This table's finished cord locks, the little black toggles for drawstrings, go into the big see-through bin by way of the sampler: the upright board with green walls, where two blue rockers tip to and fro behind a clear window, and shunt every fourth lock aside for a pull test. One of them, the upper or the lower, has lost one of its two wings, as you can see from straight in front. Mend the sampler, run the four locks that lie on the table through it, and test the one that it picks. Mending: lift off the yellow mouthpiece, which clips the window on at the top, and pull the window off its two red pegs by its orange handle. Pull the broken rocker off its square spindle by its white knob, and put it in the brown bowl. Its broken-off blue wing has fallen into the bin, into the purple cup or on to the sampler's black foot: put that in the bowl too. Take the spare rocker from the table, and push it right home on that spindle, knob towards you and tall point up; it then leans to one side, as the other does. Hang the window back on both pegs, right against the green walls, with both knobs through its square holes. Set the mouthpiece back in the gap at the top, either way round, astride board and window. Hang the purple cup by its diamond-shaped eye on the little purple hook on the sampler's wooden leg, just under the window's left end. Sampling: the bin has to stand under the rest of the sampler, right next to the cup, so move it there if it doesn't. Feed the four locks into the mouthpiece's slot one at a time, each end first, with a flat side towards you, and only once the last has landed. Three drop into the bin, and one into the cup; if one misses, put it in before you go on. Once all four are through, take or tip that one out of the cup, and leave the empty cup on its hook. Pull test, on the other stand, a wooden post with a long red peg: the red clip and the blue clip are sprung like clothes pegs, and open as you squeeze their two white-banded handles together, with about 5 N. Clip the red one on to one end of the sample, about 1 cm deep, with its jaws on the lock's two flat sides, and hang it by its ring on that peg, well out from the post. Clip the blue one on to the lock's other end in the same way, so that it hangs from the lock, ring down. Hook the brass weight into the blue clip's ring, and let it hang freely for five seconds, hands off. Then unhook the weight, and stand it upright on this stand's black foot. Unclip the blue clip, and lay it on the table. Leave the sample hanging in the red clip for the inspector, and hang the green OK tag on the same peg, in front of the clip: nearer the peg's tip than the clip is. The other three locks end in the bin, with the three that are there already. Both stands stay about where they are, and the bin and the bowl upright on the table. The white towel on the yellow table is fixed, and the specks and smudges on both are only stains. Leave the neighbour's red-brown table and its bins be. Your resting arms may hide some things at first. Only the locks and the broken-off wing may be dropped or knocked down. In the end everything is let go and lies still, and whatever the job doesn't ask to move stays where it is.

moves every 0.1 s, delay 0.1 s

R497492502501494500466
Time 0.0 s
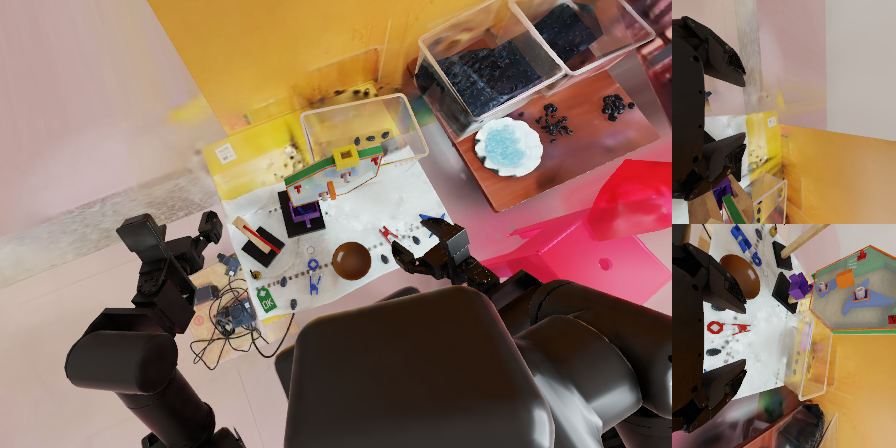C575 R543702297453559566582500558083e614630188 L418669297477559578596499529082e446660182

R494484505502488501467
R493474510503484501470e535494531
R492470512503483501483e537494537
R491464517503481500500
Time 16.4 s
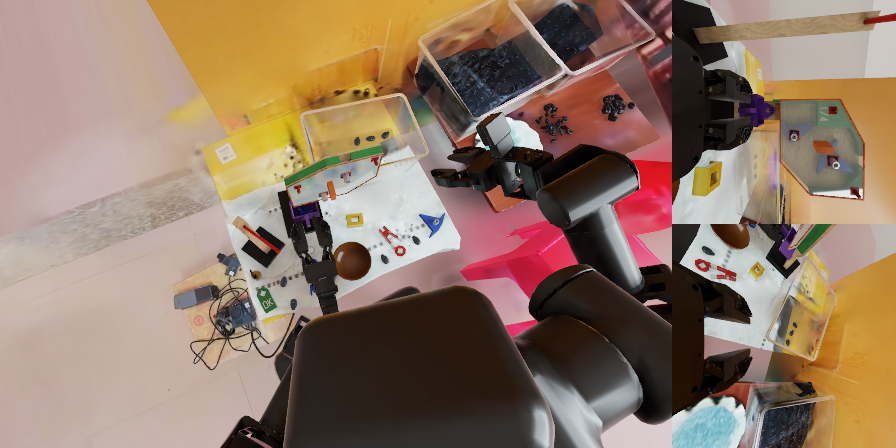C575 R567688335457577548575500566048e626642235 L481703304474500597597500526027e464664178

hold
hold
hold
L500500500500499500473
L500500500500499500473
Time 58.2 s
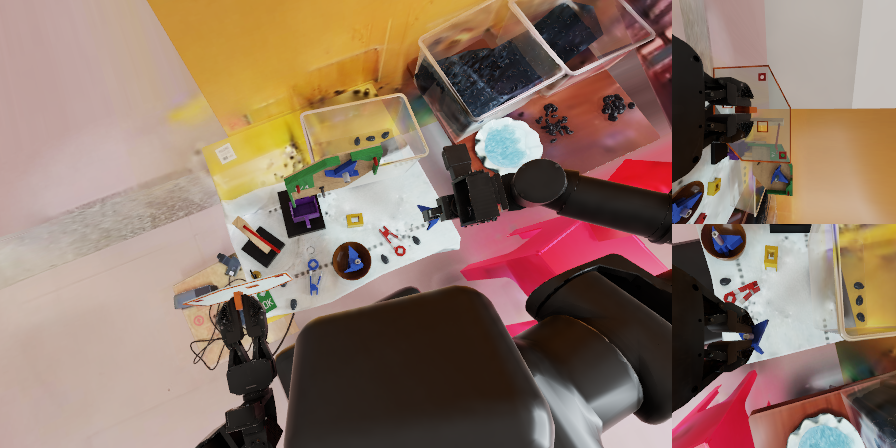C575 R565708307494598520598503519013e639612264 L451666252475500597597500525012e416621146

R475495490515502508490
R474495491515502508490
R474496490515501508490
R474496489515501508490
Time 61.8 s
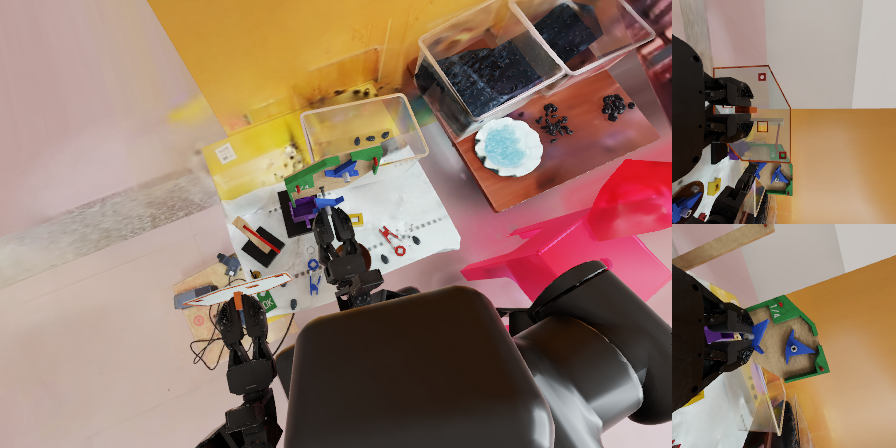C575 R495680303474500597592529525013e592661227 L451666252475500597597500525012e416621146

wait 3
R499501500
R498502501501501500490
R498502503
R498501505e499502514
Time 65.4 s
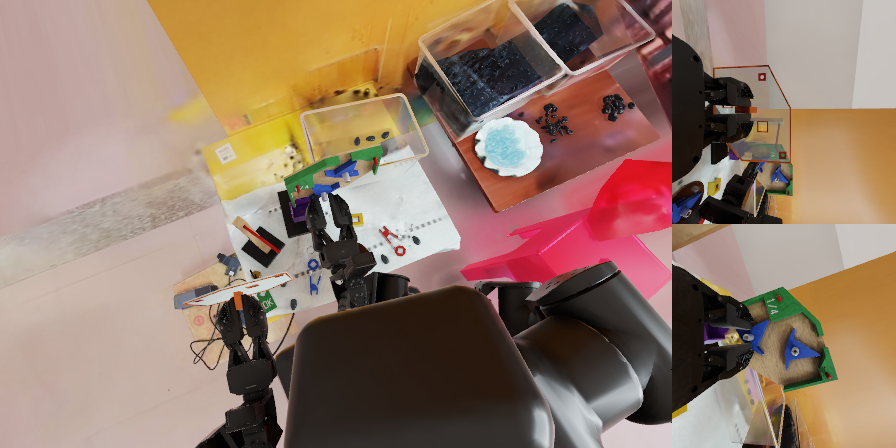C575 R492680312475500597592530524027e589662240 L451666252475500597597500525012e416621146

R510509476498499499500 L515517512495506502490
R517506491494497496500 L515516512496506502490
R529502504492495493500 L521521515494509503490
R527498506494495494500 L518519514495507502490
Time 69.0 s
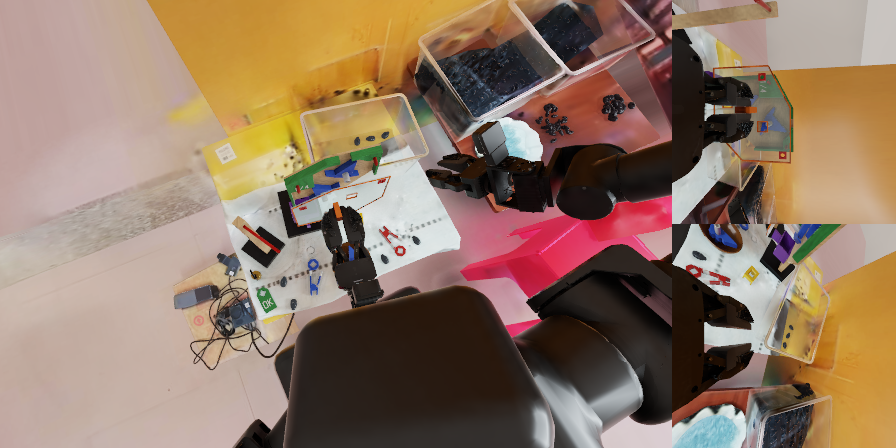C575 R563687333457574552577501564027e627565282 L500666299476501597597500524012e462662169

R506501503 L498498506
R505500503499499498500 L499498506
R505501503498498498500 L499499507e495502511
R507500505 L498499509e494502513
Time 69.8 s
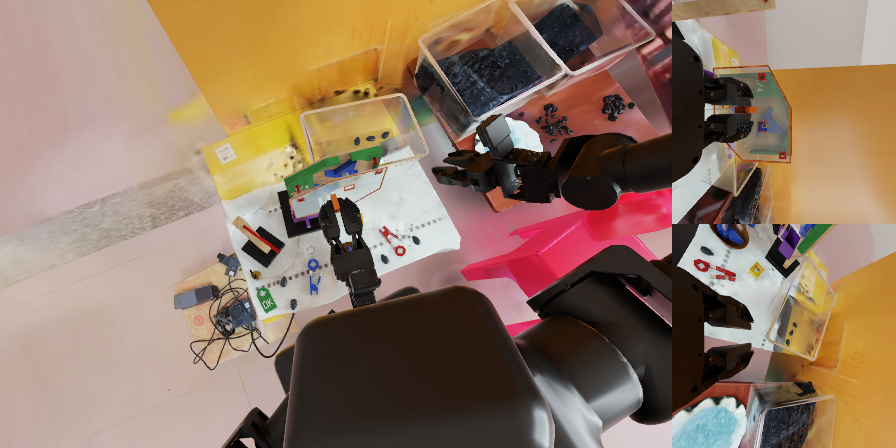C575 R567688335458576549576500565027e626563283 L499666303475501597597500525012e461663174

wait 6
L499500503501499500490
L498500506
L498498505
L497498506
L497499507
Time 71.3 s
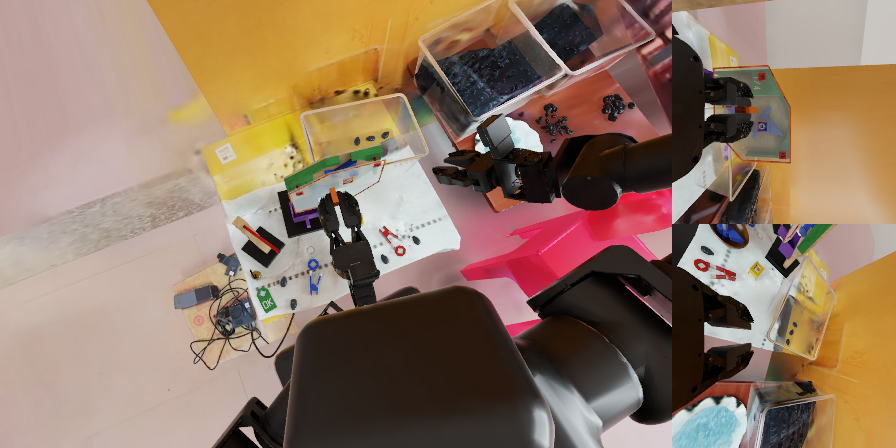C575 R567688335458576549576500565027e626563283 L499665307474500597597500526012e460663178

L498500506
L497500507
L498500505
L498500504e493500508
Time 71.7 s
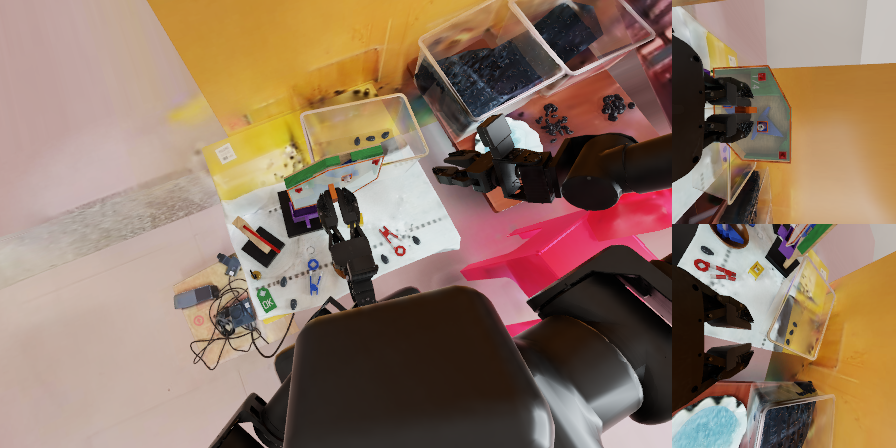C575 R567688335458576549576500565027e626563283 L498666309474500597597500526012e460663180

L498499504e492499509
L499499503
L499500502
hold
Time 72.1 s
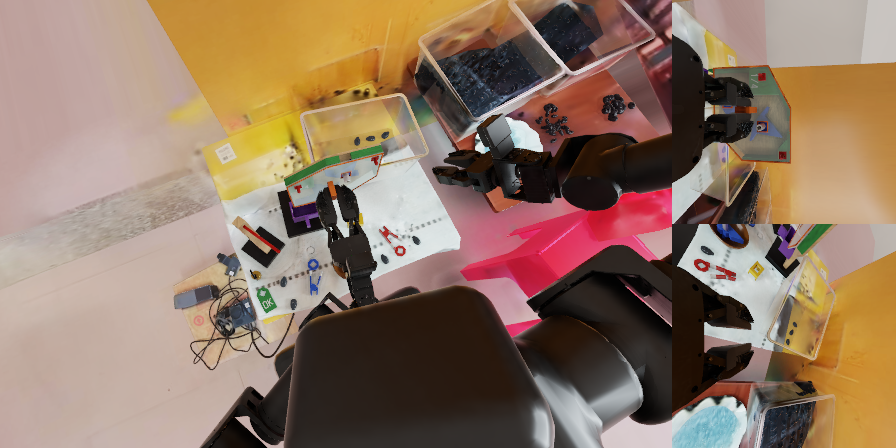C575 R567688335458576549576500565027e626563283 L498665311474500597597500526012e459663182

L500500500
hold
hold
hold
hold
L500500501
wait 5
R490506492501494501522 L499500500500500500516
R480511484501489503522 L499500500500500500516
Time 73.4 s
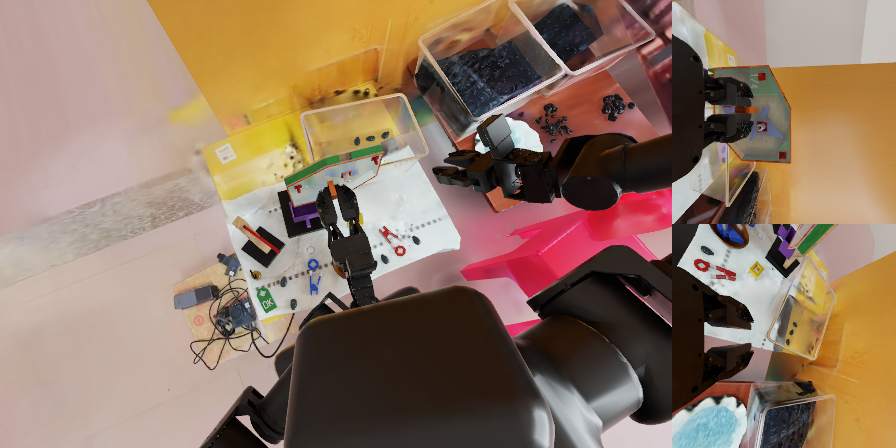C575 R567688335458576549576500565027e626563283 L498666311474500597597500526012e459663183

R478515481501489504517 L500501485500500500515
R480514484502490504507 L502503470500499500507
R487510489501493502500 L503507472
R490508491501495502500 L493512477499498499500
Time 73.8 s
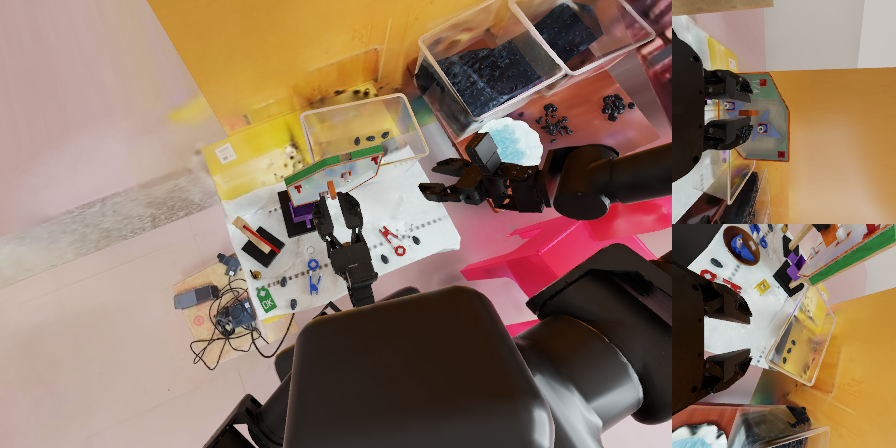C575 R557693328446572543564502577048e629571283 L498665305473499596596499527027e457663178

R487508490501493502500 L479514478500496498500
R487510487501493502500 L474519476499495498500
R487510490502493502500 L472520478498495498500
R487511490501493503500 L471520479498496498500
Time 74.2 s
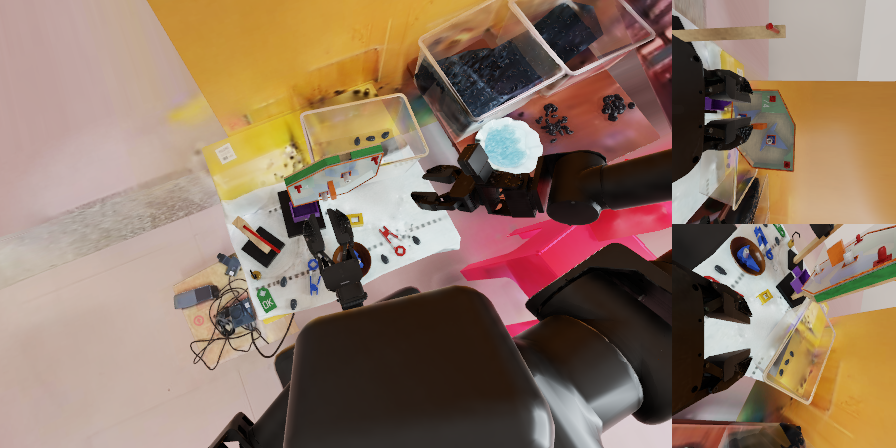C575 R552695323439570539556502583048e631578282 L490669297469499595595496531027e454661172

R488509492501493502500 L473518481498496498500
R488509493501493502500 L473518481495498499500
R486509492501492503500 L472518481493499498500
R490509493501494502500 L475514484495500498500
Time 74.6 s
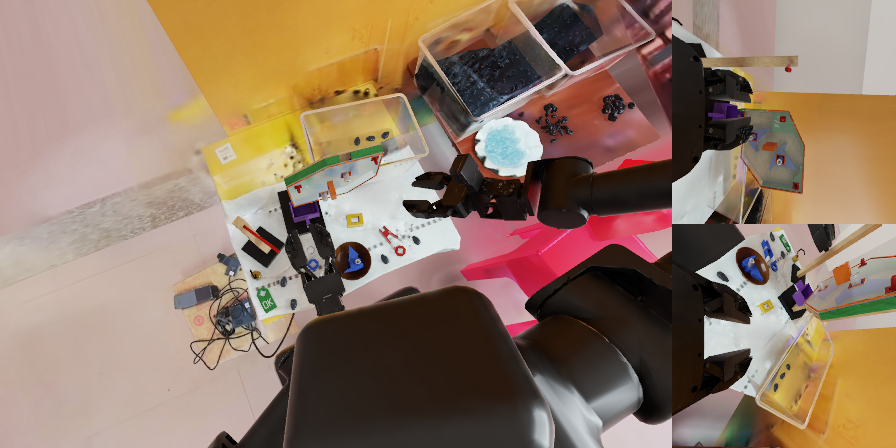C575 R546698320434567533547503588048e634585280 L481675291465503594593495535027e449658166

R489509495501494502500 L476513485494501498500
R486509493501492502500 L472515483491501498500
R491507497501495502500 L477511486493501499500
R490507499502494502500 L478511486493502499500
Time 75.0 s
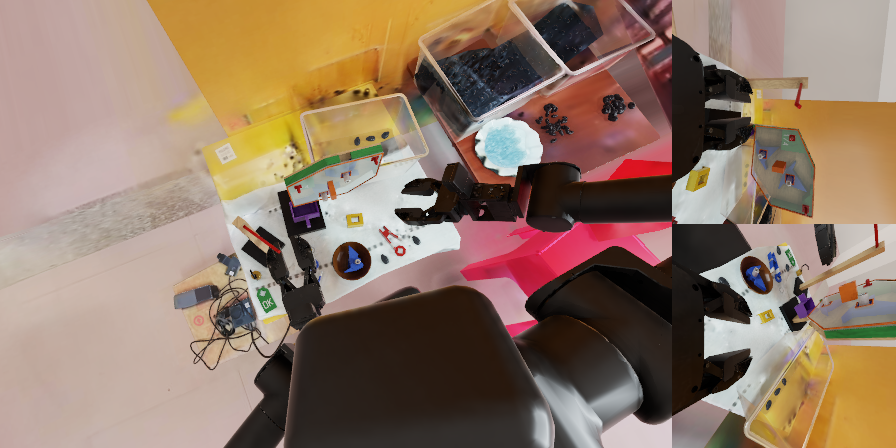C575 R540702315427564525536504593048e637596274 L469681284466513593594495535027e439652160

R487509497502492502500 L474514484490503498500
R491506499501496502500 L479510488493502499500
R491505501501495502500 L481509488493502499500
R487508498502492502500 L477512485490504498500
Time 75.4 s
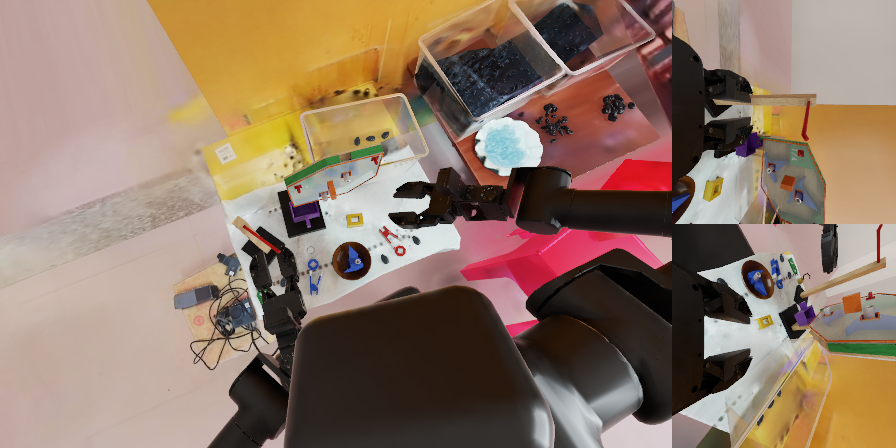C575 R536705313424562520528504596048e638604270 L461684280468522592594497533027e431645156

R485509499502492503500 L470513484488504498500
R486510498501492503500 L471512485489504498500
R488510499501492502500 L473511487490503498500
R488510499501492502500 L473510488490503499500
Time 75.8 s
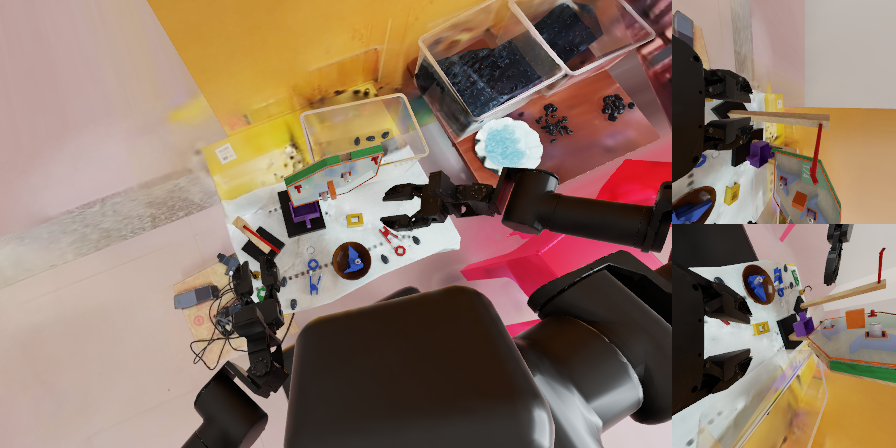C575 R530708311419558511515503599048e637615266 L451689275474536590596497528027e420634154

R488509499501492502500 L474507489490503499500
R489509499501493502500 L474507490490503499500
R489508499501493502500 L475505493491502499500
R489508499501493502500 L476505493492502499500
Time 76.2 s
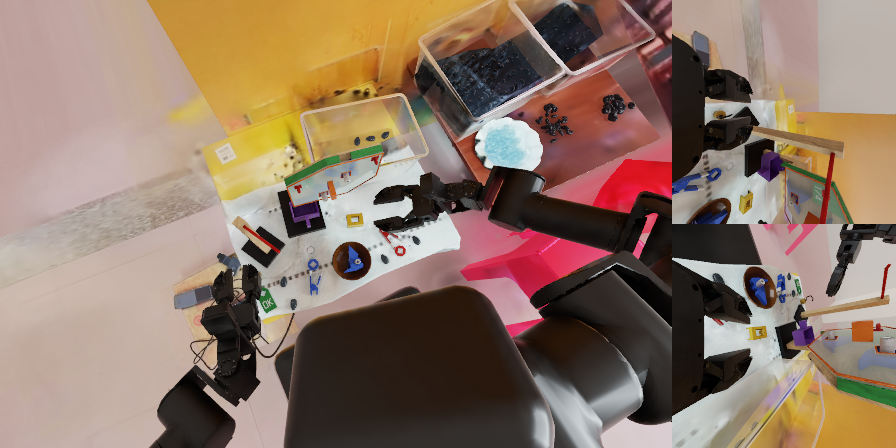C575 R525711309417555500501501600048e632625265 L440693270479550584597498525027e410620154

R489507499501494502500 L477503495493502499500
R490508499501494502500 L476503495493501499500
R491508499501494502500 L477502497493501499500
R491507500501495501500 L478502497493501499500
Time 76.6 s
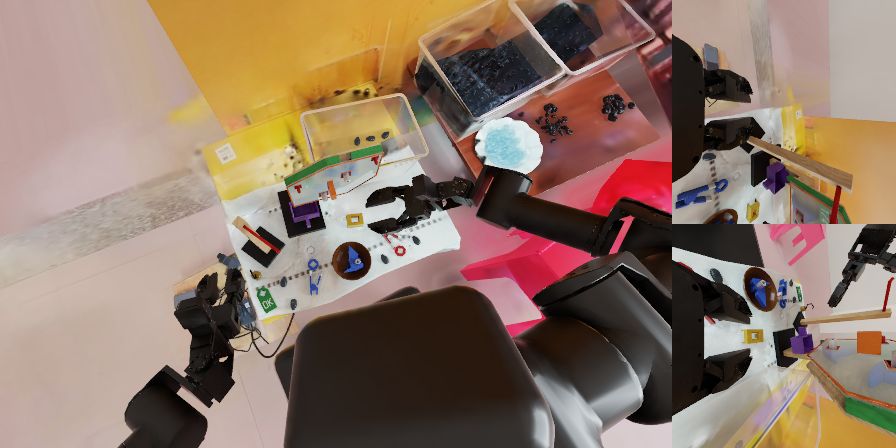C575 R520714308415552493491500600048e628631265 L431694269482559579597498523027e405610156

R495505501 L478501498493500500500
R498502501 L479501499494500500500
L480500500494500500500
L480500500494500500500
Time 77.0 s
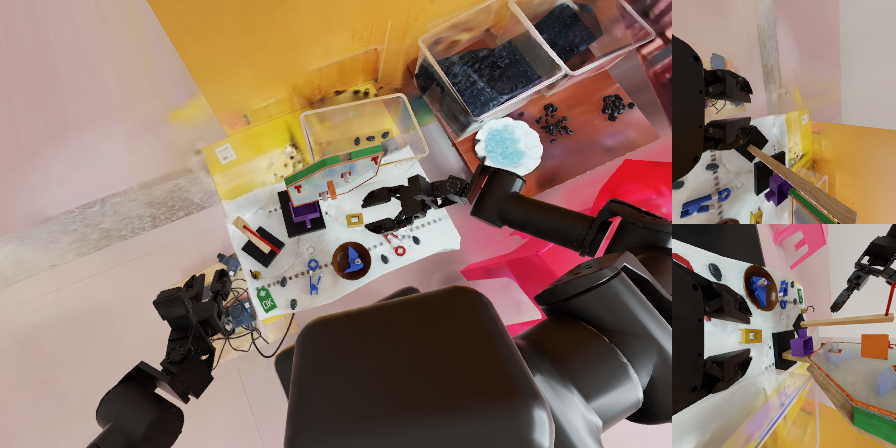C575 R518715308415552490488499599048e625634266 L424695268484566573597498523027e402603158

L481499501495500500500
L482499500495499500500
L483499500495499500500
L485499500496500499500
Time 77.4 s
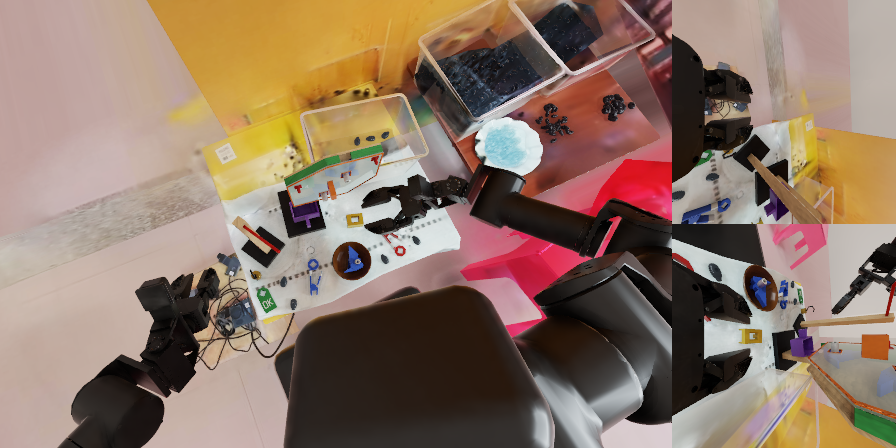C575 R518715308415552490488499599048e625634266 L417695268484571568597499524027e401600159

L489499500
L490500499498500500500
L492501498497500500500
L490500499497500500500
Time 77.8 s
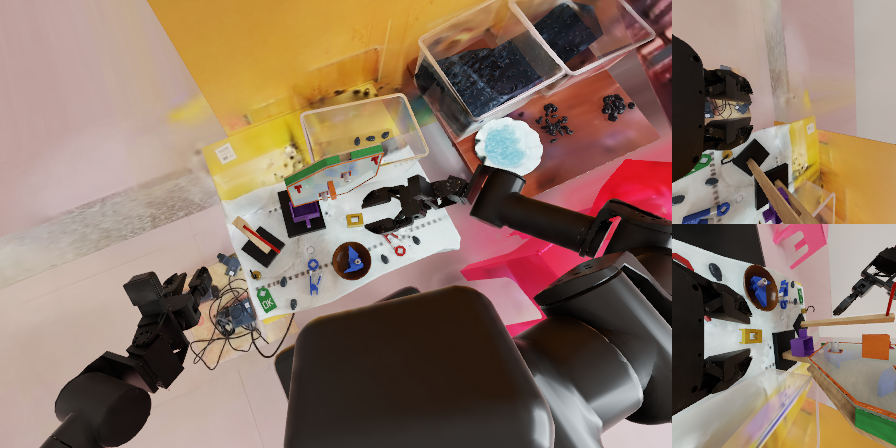C575 R518715308415552490488499599048e625634266 L413695269484573566597499524027e401598159

L494500500
L493500499498500500500
L493501498497500500500
L491500499
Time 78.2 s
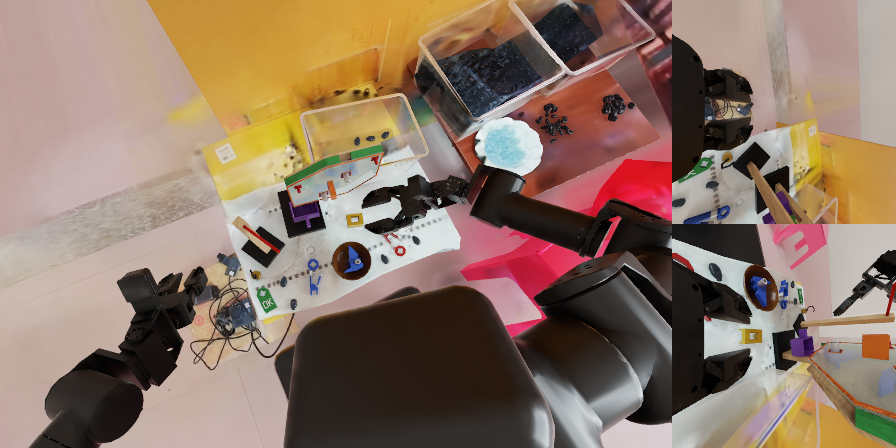C575 R518715308415552490488499599048e625634266 L410695269485575564597499524027e401598160

L494500500498500500500
L497501498
hold
hold
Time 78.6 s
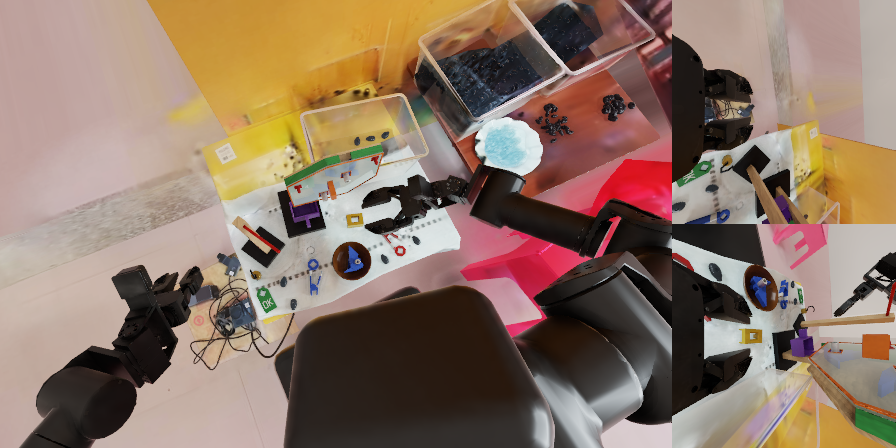C575 R518715308415552490488499599048e625634266 L409695269484576563597500524027e401598160

hold
R497507499
R493513499
R493512498
R493507500
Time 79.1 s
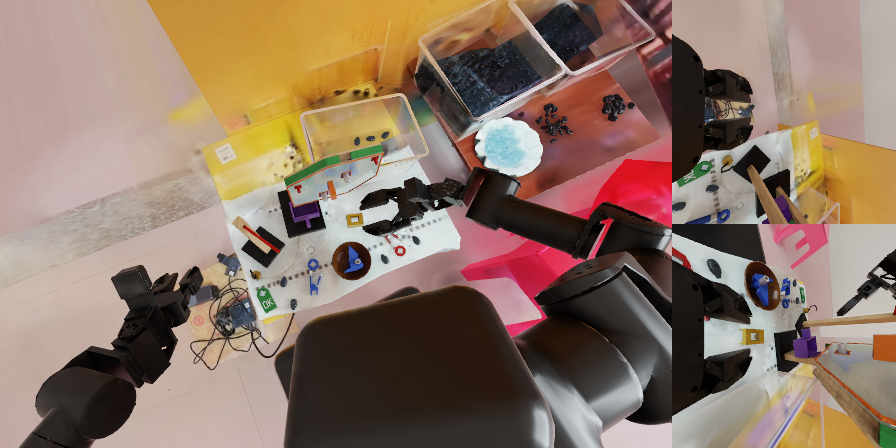C575 R517719308415552490488499599048e623637265 L408695269485577562597500524027e401597160

R492505500
R492503499
R493503499
R494504500
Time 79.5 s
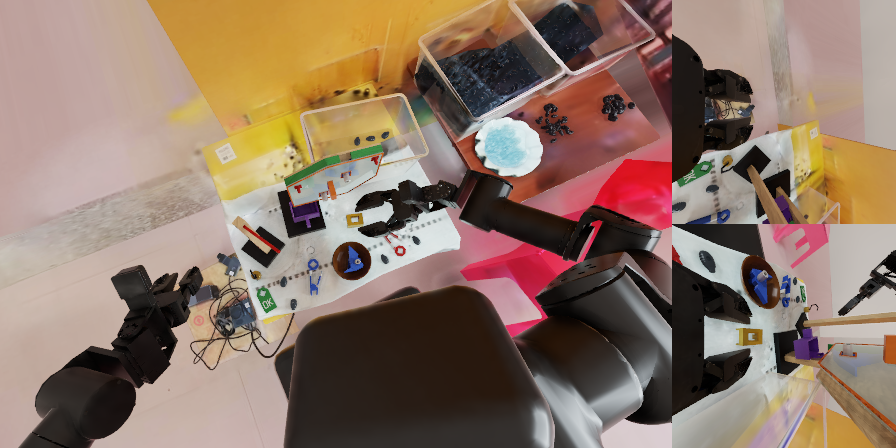C575 R514721307415552490488499599048e620639265 L408695269485577562597500524027e401597160

R493504500
R495503500
R497501500
hold
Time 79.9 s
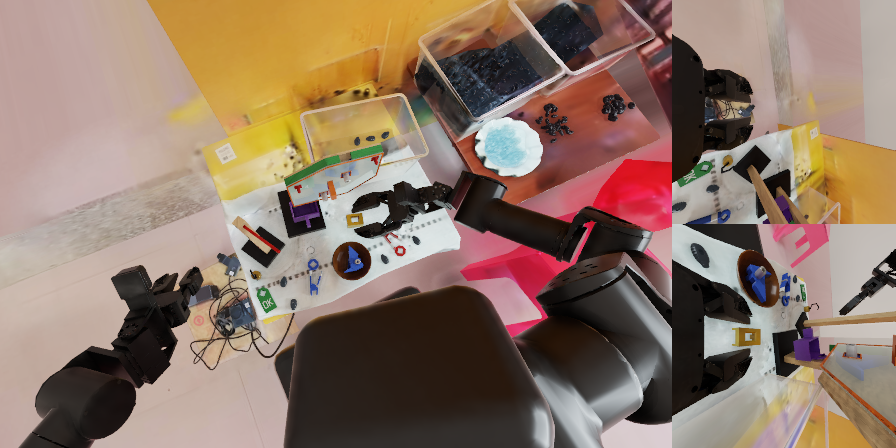C575 R512722307415552490488499599048e619641265 L408695269485577562597500524027e401597160

hold
hold
R500500501500500501478
R500500501499500501478
R500500500499500500482
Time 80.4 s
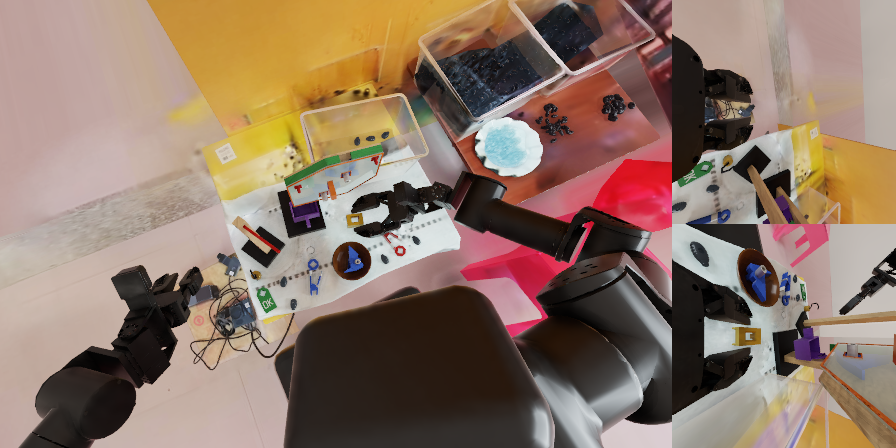C575 R512722307415552490488499599045e618641265 L408695269485577562597500524027e401597160

R499499500500500500492
R499499499500500500494
R500499499500500500494
R500499499500500500494
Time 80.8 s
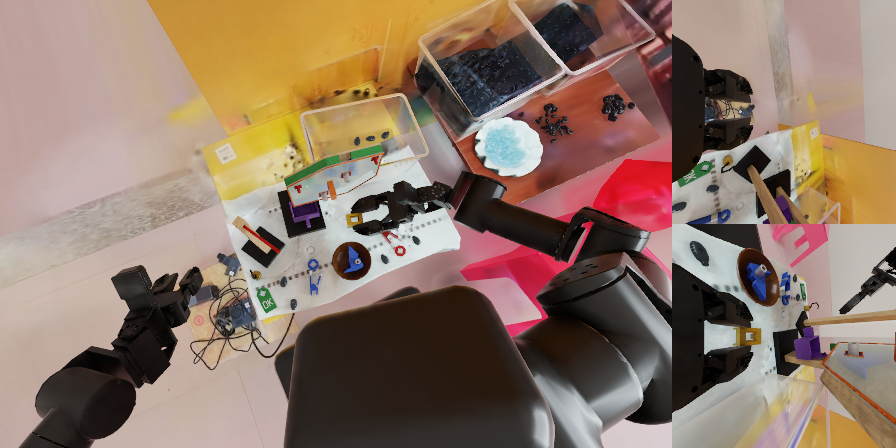C575 R512723307415552490488500599033e619641265 L408695269485577562597500524027e401597160

R500482498500500501504
R500465497
R502450491501503503500
R504445483502506505500
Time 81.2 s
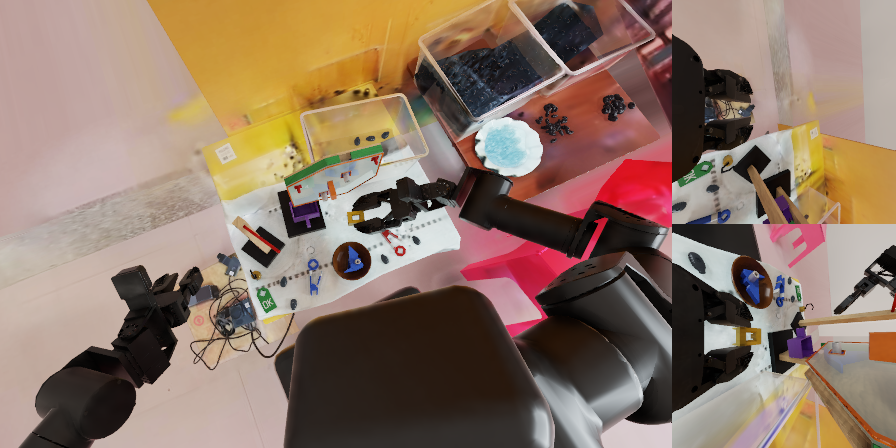C575 R512714307414551492490500600033e624635266 L408695269485577562597500524027e401597160

R506445473502506505500
R506444471501506505500
R504442473502505505500e523441506
R504442474502504505500e511430521
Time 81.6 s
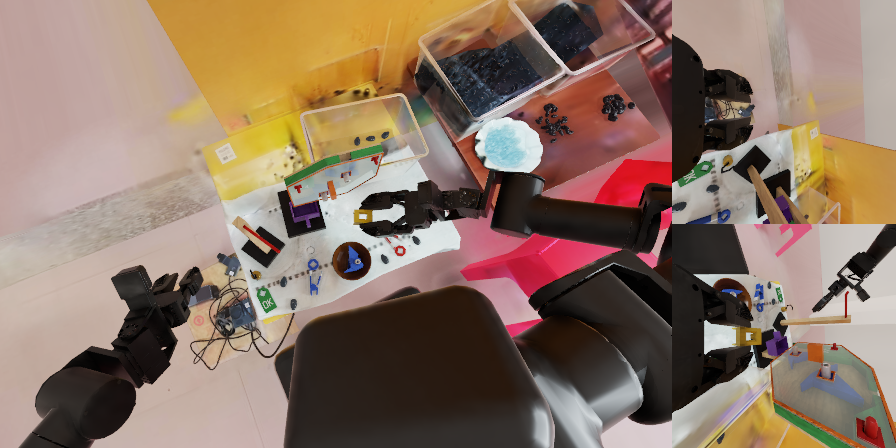C575 R515692301411546504502496600033e635614268 L408695269485577562597500524027e401597160

R501441478502501504500
R499443479503498502500
R497443483504494500500
R498444487504492498500
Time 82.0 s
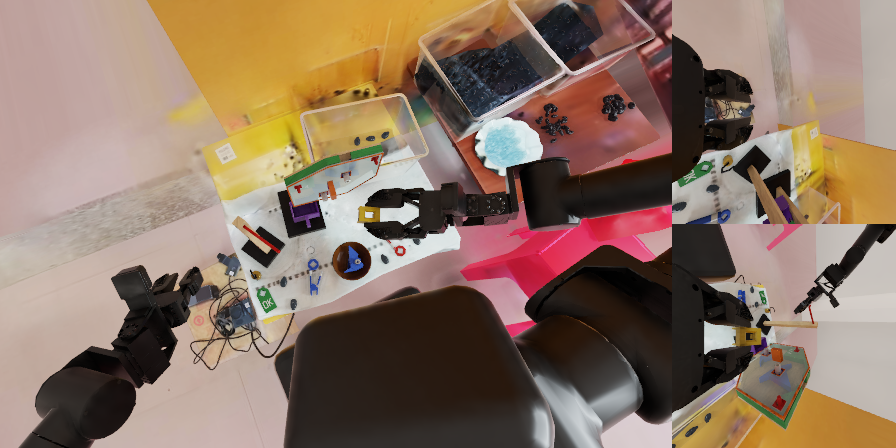C575 R516669295409542508504490599033e630580282 L408695269485577562597500524027e401597160

R494442499505491498500
R491442505504490498500
R486447517502489497500
R482452526500489497500
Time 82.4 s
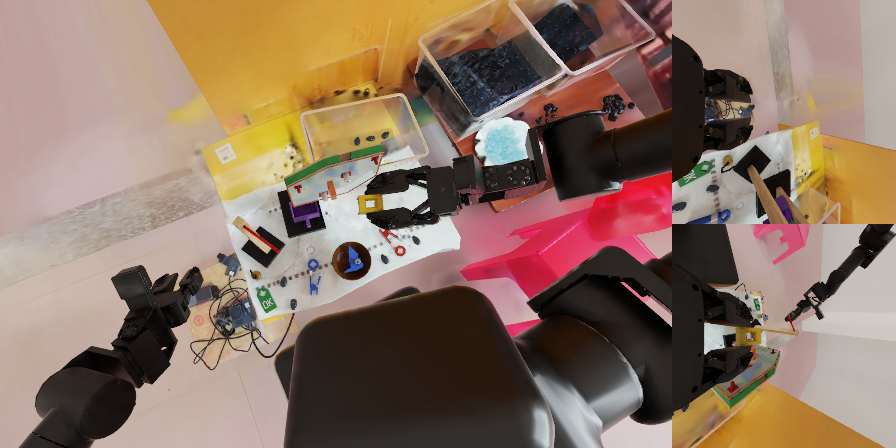C575 R514647295411545498491487599033e617552285 L408695269485577562597500524027e401597160

R481467532498491497500e482481498
R483481532497493498500
R486490528496495498500
R489493522497496498500
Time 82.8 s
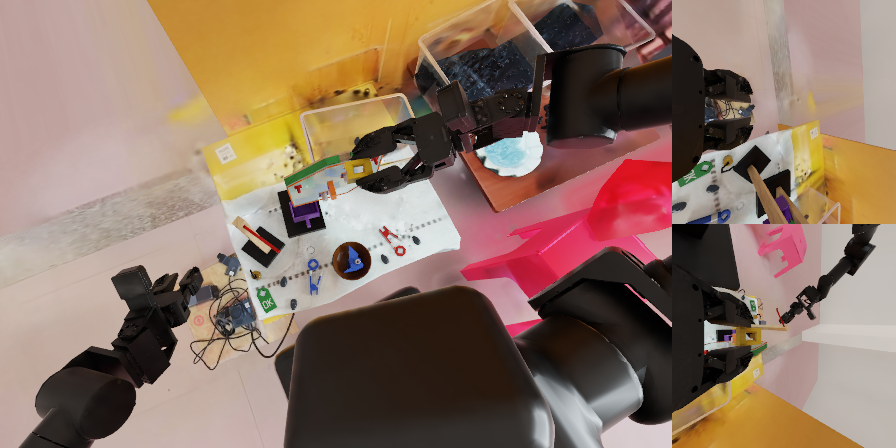C575 R507635307413548486480492598033e610543284 L408695269485577562597500524027e401597160

R491501515498497498500
R493507512498498499500
R495509509497498499500
R496507507498498499490
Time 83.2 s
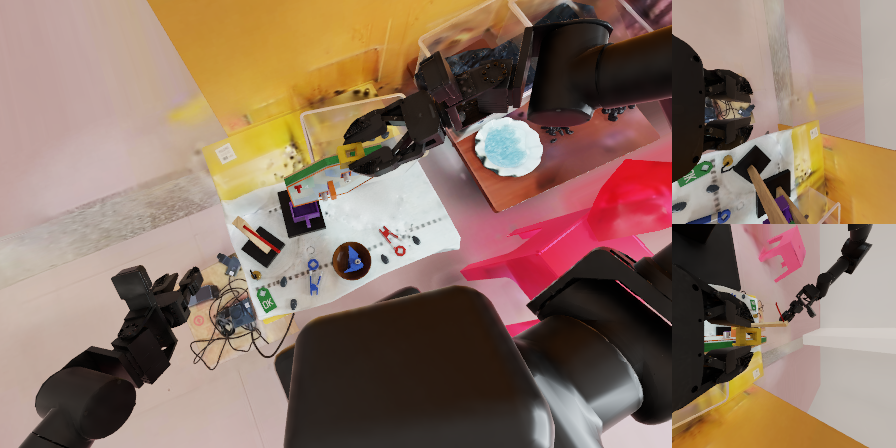C575 R505635313415549482476496597033e605545288 L408695269485577562597500524027e401597160

R496506506499499500504
R496505505499499500500
R496504504
R496504504498499500500
